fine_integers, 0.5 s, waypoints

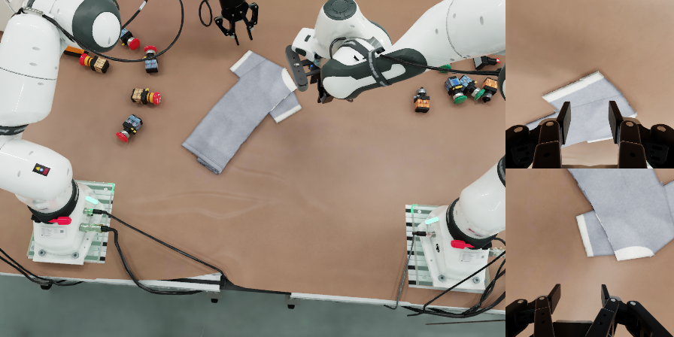R 360 -145 105, 1 0 -100, 94 33 1, 62. L 554 80 66, -43 -29 -86, 41 -90 10, 42. Camera -303 15 1217, 35 1 -94, 6 -100 1
36012,-14519,10506,18086,25564,29,6199,55392,7983,6596,27856,5667,-7267,4166

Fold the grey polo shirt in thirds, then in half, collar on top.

35472,-11255,7940,16458,26754,8,5713,54448,7746,5873,29559,-821,-5067,4213
